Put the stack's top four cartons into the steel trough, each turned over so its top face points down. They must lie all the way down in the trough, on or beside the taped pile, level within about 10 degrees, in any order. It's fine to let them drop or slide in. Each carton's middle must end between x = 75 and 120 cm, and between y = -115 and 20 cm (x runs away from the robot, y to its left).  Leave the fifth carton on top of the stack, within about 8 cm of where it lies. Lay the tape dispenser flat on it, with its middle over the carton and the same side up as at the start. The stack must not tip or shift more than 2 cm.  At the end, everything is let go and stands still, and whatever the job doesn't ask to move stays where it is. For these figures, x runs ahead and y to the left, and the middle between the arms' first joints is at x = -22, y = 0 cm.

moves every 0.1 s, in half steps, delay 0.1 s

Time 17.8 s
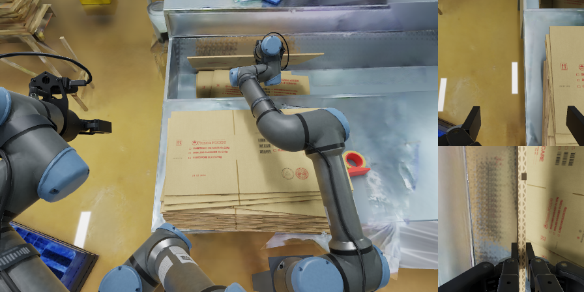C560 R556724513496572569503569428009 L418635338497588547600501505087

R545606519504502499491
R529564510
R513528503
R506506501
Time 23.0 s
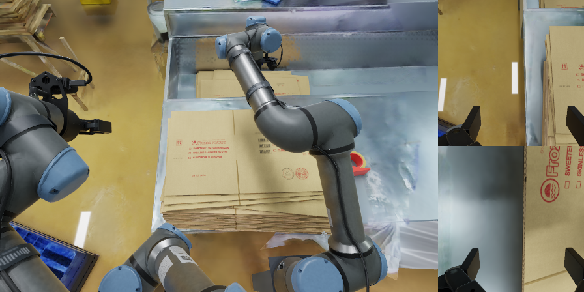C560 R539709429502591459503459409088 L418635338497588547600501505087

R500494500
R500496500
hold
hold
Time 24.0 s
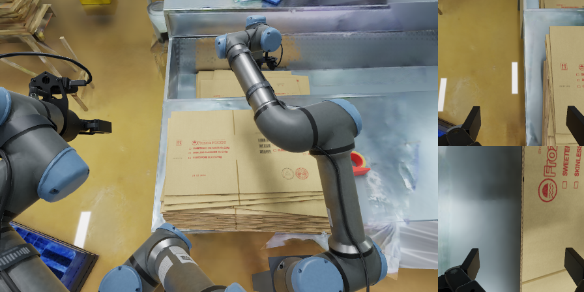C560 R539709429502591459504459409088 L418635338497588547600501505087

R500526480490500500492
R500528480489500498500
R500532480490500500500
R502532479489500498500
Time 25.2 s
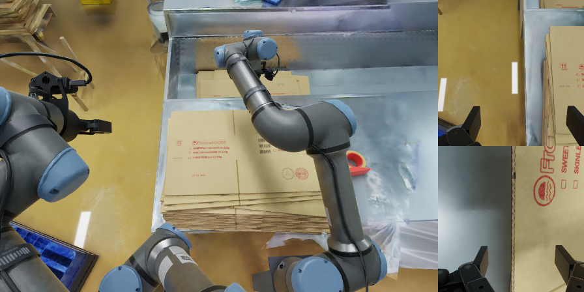C560 R539719420502584446504446416071 L418635338497588547600501505087

R500516490
R500514492496500499500
R500514492496500499500
R501510494
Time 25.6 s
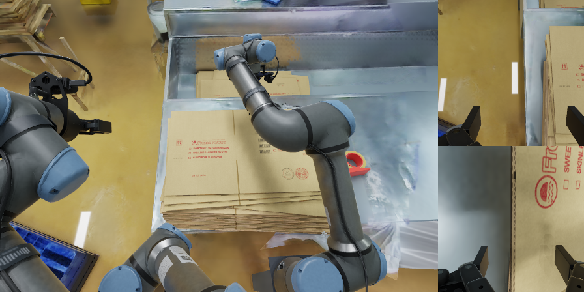C560 R539722419503583444504444417071 L418635338497588547600501505087

R501510494496500501488
R500508492498500500488
R500506492498502500488
R500506492
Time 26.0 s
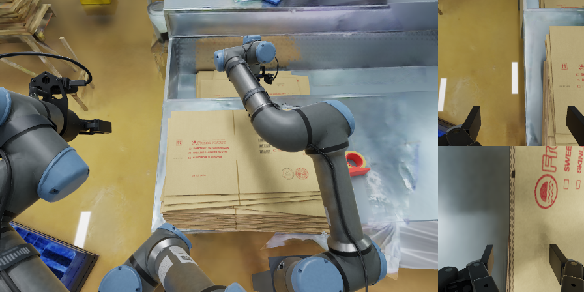C560 R539723417503582443504442418060 L418635338497588547600501505087

R501500494
R501500494
R501500496
R501500496500500500488
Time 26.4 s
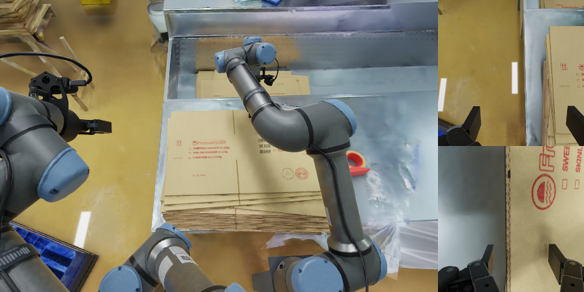C560 R539723416502582442503442418059 L418635338497588547600501505087

R501500494500500500488
R501500494500500500488
R499500496
R499502494
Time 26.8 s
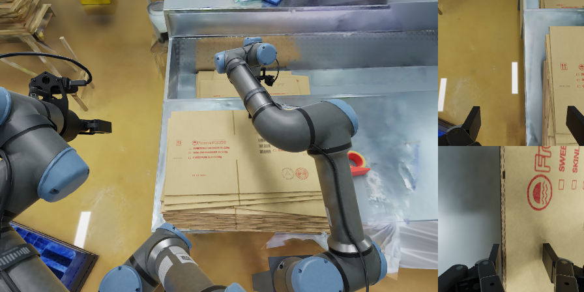C560 R539723415502582443503442418048 L418635338497588547600501505087

R499500494
R501500494
R499500496500500500460
R500498498500500500460
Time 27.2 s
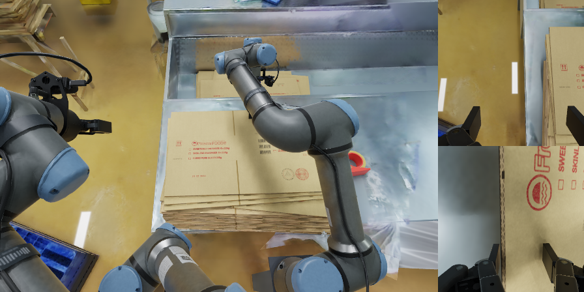C560 R539723414502582442503442418048 L418635338497588547600501505087

R500498500500500500460
R500500500500500500460
R500500502500500500460
R500500502500500500460
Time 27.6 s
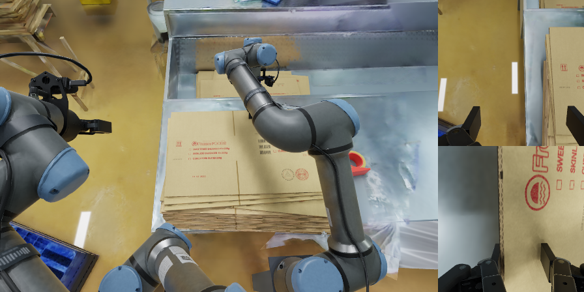C560 R539723414503582442503442418044 L418635338497588547600501505087

R499496504
R500496508
R500450502
R503408493
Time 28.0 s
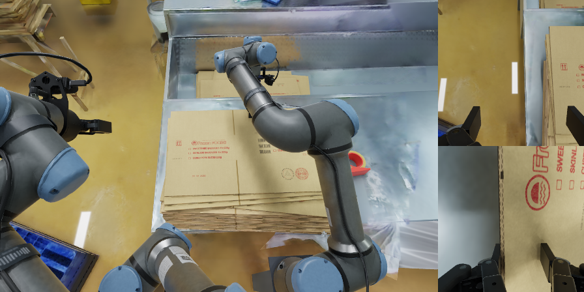C560 R539721415503582442503442418042 L418635338497588547600501505087

R502374483502500500460
R502372481504500501463
R501374475506500501467
R500376473506500501470
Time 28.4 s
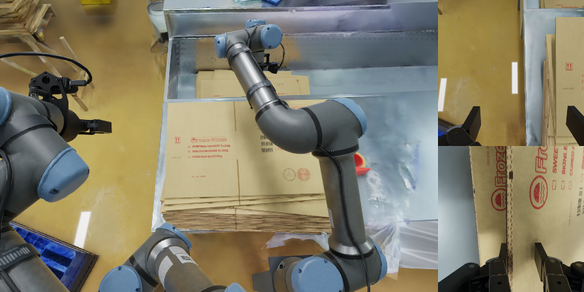C560 R539700412503582443504443418030 L418635338497588547600501505087

R500376471508500500472
R500376471508500500474
R501376469513500501476
R501376469515500501478
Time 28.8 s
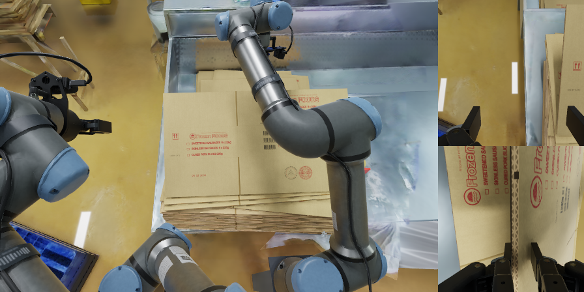C560 R539678407502585448504448415021 L418635338497588547600501505087

R502376465516500500480
R500378465518500500481
R502378463521500502482
R502380463523500501484
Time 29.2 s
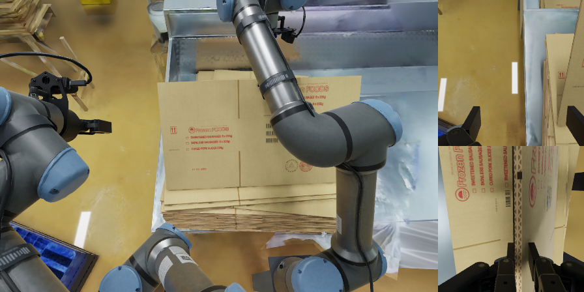C560 R540655401502590457504457410016 L418635338497588547600501505087

R501382461527500500485
R501382461529500502486
R501380461533500503487
R501380461535500502489
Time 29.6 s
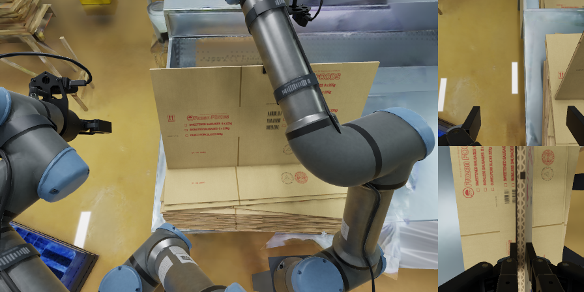C560 R540633394501596473504473404010 L418635338497588547600501505087

R501420477539500501492
R501460494541500501492
R502488508541500501492
R500486508544500503492
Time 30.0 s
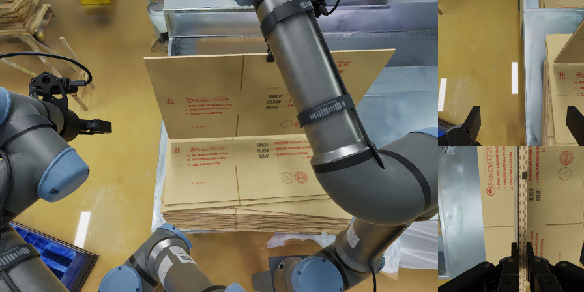C560 R540620391500600498505498400009 L418635338497588547600501505087

R500486508544500503492
R500486508544500503492
R500486508543502501492
R500486508544500503492
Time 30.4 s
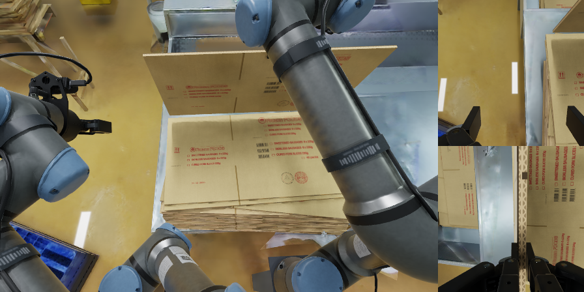C560 R540618392499596526504526404008 L418635338497588547600501505087

R500486508544500503492
R500486508542500503492
R501490504527500500492
R500494502510500500492
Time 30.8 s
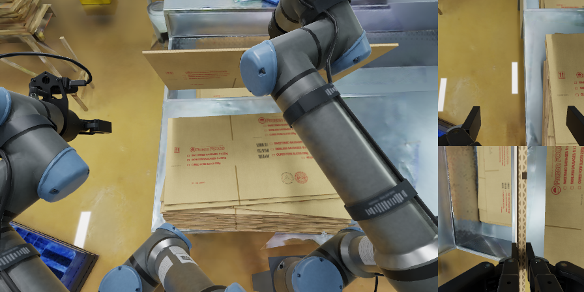C560 R540616394498586551504551414008 L418635338497588547600501505087

hold
hold
hold
hold
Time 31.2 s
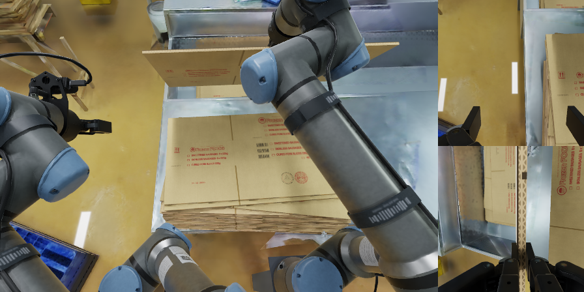C560 R540616394498585553504553415008 L418635338497588547600501505087

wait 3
R497502507
R490506529
R481512564502500502492
R473520600
R470534632505500503492
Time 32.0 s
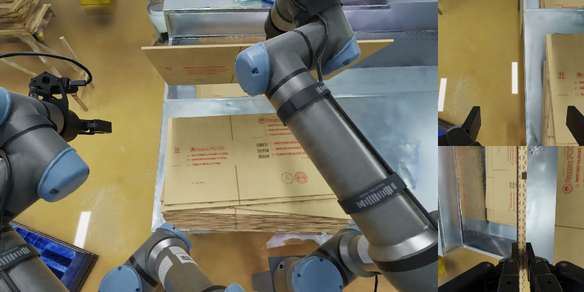C560 R538617402497585553504553415009 L418635338497588547600501505087

R468550659507500503492
R471570681509500502492
R476592698506500501492
R487616710506500501492
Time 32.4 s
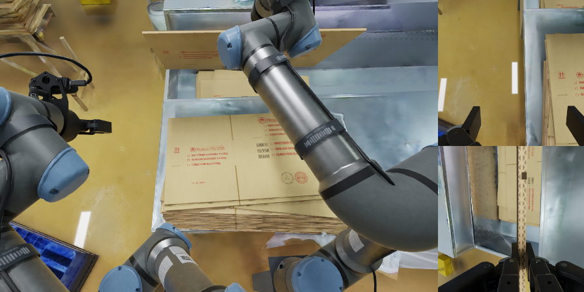C560 R532627431496582557503557418009 L418635338497588547600501505087

R501642715508500500492
R516666711511500502492
R531688702511500502492
R546704687508500500492
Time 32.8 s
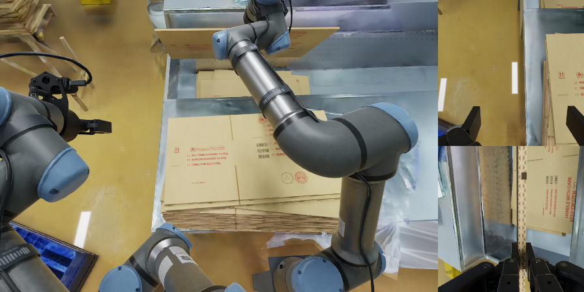C560 R533654471496579561502561421009 L418635338497588547600501505087

R557716665508500498492
R569720642508500498492
R576720618510500500492
R578710593510500498492
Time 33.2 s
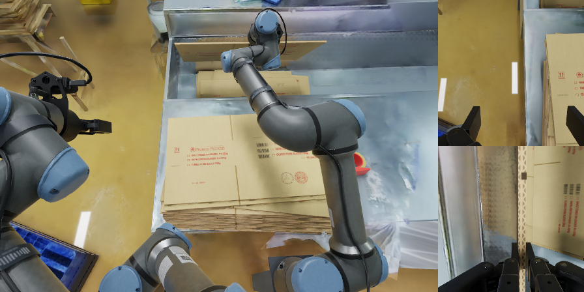C560 R544693501496575566502566425009 L418635338497588547600501505087

R577694569508500498492
R568670548506500499492
R558642532506500499492
R543606519
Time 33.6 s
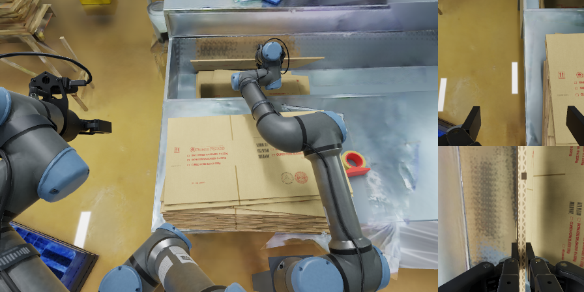C560 R557727513497572569503569428009 L418635338497588547600501505087

R526564508
R511526504
R502506500
hold
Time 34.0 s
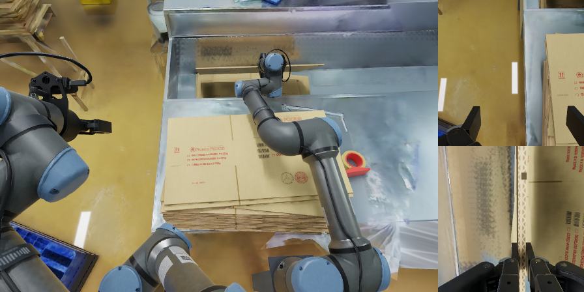C560 R562738515497571570503570429009 L418635338497588547600501505087

hold
hold
hold
R500496500502500500540
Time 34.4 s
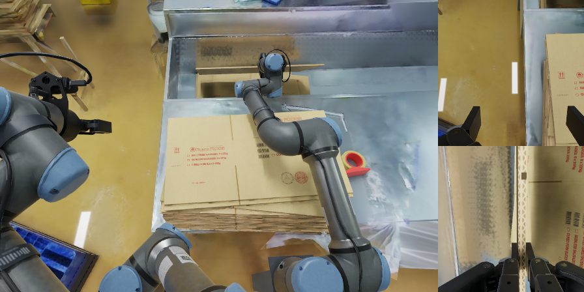C560 R562739515497571570503570429009 L418635338497588547600501505087

R500494500500500500540
R501486496500500500540
R500480492500500500540
R501456477500500500540
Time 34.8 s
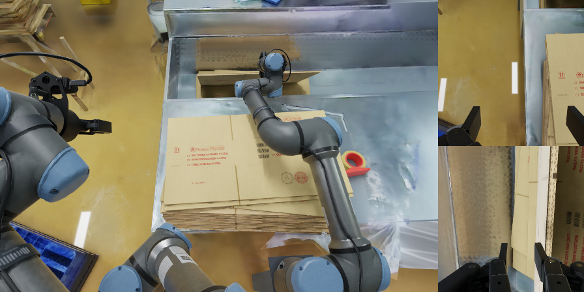C560 R562737514497571570503570429036 L418635338497588547600501505087

R501438467500500500540
R500452473500500500534
R498480490500500500522
R498502500500500500510
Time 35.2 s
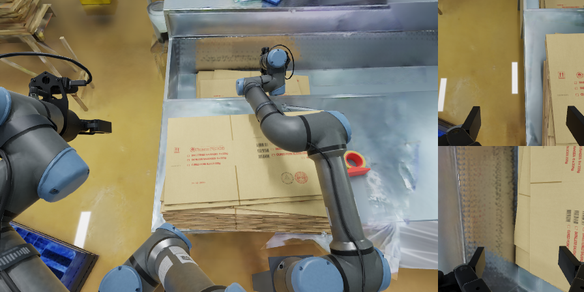C560 R562728510497571571503571429082 L418635338497588547600501505087

R498504498
R498506498
R498506498
hold
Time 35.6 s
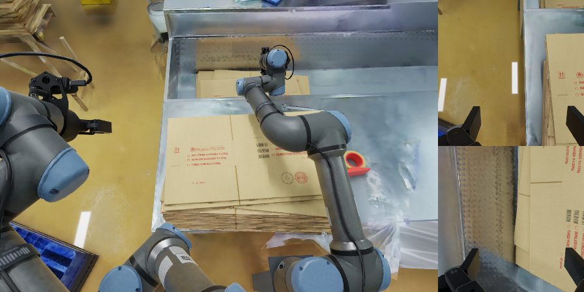C560 R562729510497571571503571429088 L418635338497588547600501505087

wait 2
R498504498
R490506492494500499500
R482510482486498501500
R471510470478496501500
R465504461474496502500
